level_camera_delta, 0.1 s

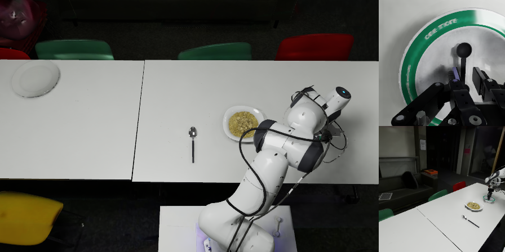R 575 1326 636, -14 99 -7, -99 -14 0, 24. Camera 1363, -1 89 46, 100 1 0

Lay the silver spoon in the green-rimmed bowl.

R495454498500500500503
